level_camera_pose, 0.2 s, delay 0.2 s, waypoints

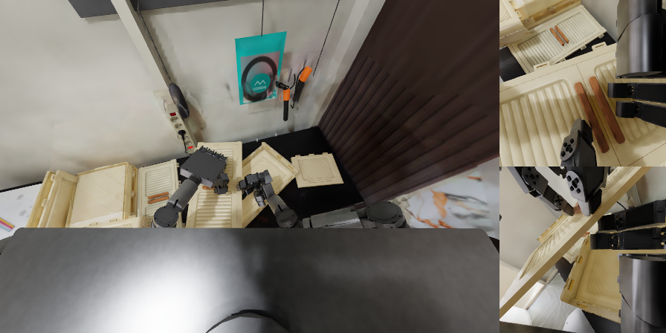R -51 699 260, -97 15 -21, -16 -99 2, 15, tips -111 -55 139, -107 -76 137, -78 -86 134, -52 -80 39, -35 -101 38. L -153 670 279, -20 94 -26, -39 17 91, 30, tips -107 50 146, -122 100 120, -93 111 124, -47 84 40, -28 103 41. Base. Camera 906, 0 88 48, 100 1 0
R487675315403515479484401502015t500500500i500500500m500500500r500500500l500500500 L462668320480594474461517591030t500500500i500500500m500500500r500500500l500500500 B500500500

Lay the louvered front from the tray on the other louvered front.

R487675315403515480485401502012r500500499l500500499 L462668320479594474461516591023m499501499r500500499l500500499 B486514515
